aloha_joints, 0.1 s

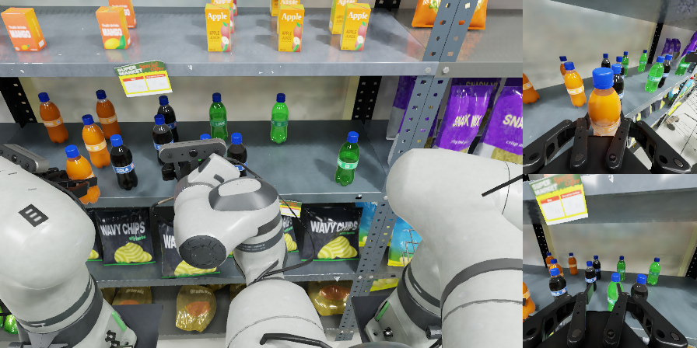R joints -24 -90 111 -150 10 184 96, 359 124 178, 98 13 -18, 13 -99 0, 50. L joints -35 -81 130 -163 53 168 77, 382 403 91, 76 -52 -38, -56 -83 0, 55. Camera -328 13 690, 76 -5 -64, -5 -100 2
[-0.615, -1.411, 2.276, -2.846, 0.932, 2.940, 1.347, 0.62, -0.413, -1.569, 1.929, -2.624, 0.169, 3.210, 1.684, 0.57]

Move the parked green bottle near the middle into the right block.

[-0.640, -1.421, 2.254, -2.806, 0.927, 2.993, 1.302, 0.18, -0.432, -1.575, 1.936, -2.604, 0.173, 3.183, 1.691, 0.57]
